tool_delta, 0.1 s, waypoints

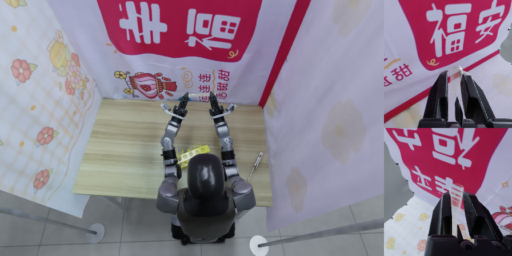R 79 790 628, -28 -49 82, -2 86 51, 14. L -33 790 625, 39 -46 80, 2 -86 -51, 13. Camera 1137, -1 87 50, 100 1 0

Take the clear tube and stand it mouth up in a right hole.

R500500500500500501493 L500500500500498500495
